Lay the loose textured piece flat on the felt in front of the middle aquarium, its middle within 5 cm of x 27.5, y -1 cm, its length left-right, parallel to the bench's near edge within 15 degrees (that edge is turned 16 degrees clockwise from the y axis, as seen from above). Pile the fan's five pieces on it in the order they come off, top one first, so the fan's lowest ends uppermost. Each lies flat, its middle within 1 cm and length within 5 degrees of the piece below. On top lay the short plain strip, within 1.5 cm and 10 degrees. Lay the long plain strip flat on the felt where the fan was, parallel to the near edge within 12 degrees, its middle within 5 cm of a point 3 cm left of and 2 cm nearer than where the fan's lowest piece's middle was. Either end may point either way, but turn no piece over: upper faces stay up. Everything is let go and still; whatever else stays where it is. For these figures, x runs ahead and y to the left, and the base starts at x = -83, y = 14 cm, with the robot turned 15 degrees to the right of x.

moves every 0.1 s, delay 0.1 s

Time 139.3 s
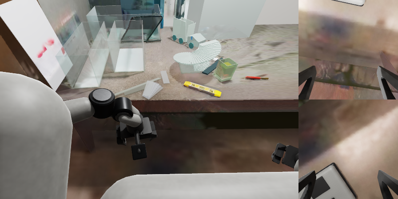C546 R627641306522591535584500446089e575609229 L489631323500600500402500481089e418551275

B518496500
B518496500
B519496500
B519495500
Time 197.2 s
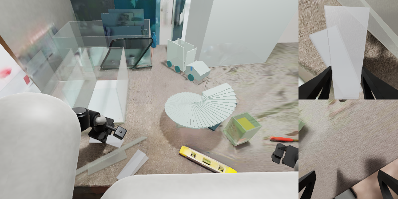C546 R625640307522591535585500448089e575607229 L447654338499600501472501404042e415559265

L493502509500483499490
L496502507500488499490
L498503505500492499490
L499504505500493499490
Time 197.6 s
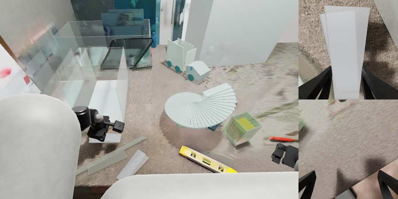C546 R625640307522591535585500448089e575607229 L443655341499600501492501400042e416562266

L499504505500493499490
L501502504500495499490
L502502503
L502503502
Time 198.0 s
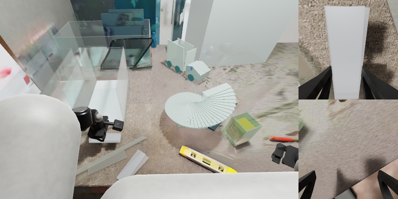C546 R625640307522591535585500448089e575607229 L442657342499600500500500400042e417564266

L501503502
L501501502
L502499503
L502498503
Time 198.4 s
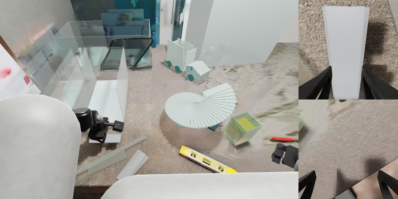C546 R625640307522591535585500448089e575607229 L442659341500600499501499400042e418565267

L502498503
L502498503
L502497503
L501497503
L501498503
L501498502
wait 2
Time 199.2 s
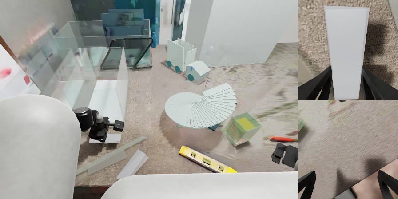C546 R625640307522591535585500448089e575607229 L443659342500600500501500400042e418565267

hold
L500499500501500500514
L500499500500500500514
L499500499500500500511
hold
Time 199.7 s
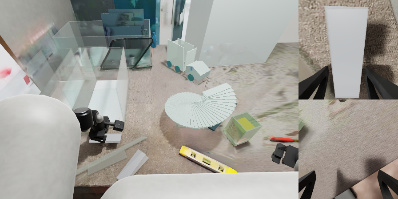C546 R625640307522591535585500448089e575607229 L443659342500600501501501400053e418565267

hold
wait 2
L499496500
L500493500
L503491497500504500500
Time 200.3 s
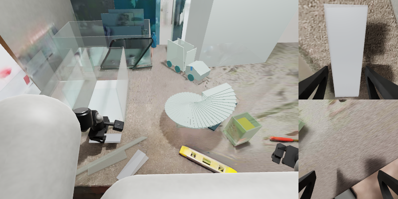C546 R625640307522591535585500448089e575607229 L443658342500600501501501400054e417565266

L505490496500508500500
L508491493500514500500
L511495489499519500500
L512498487499520500500
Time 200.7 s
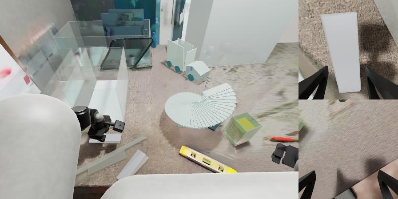C546 R625640307522591535585500448089e575607229 L445655341501600502486502401054e416561266

L511498488499520501500
L511499488500520500500
L511499488500520500500
L511500488500519500500
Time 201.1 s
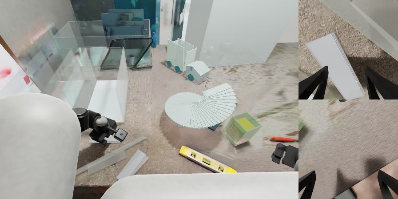C546 R625640307522591535585500448089e575607229 L450655336501600501458501409054e415559265

L513499490500520500500
L513499490501520500500
L512499490501520500500
L512499489500520500500
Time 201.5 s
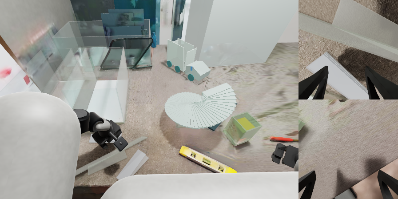C546 R625640307522591535585500448089e575607229 L455655332501600501434501425054e415558265

L512499490500520500500
L514499490500520499500
L515499490500519499500
L517499490501520499500
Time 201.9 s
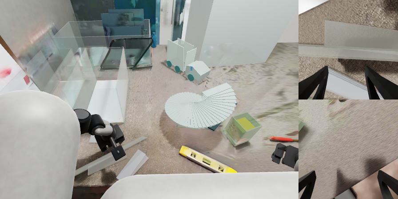C546 R625640307522591535585500448089e575607229 L458655327500600500415500447054e415557265

L517499490501520499500
L517499490500520499500
L517499491500520499500
L517499491500520498500
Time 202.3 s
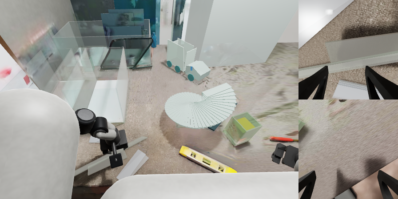C546 R625640307522591535585500448089e575607229 L463655323500600500404500473054e416558266

L517499490500520499500
L516499490501520499500
L518498490501520498500
L517499489500520499500
